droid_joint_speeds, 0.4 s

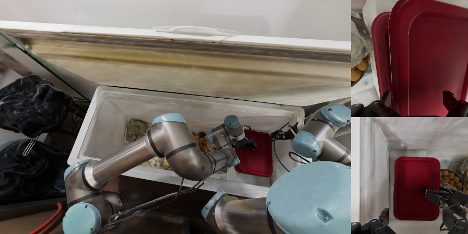R joints 50 -78 124 -133 -91 -38, 428 -485 659, -5 2 -100, 2 100 2, 88. L joints 31 -16 70 -162 -120 -237, 414 -392 408, -30 -49 -82, -4 -85 52, 88. Camera 182 -47 1456, 36 12 -92, 15 -99 -7

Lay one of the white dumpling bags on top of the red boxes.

[0.00, 0.00, 0.00, 0.00, 0.00, 0.00, 0.00, 0.00, -0.14, 0.16, -0.03, 0.07, 0.02, 0.00]
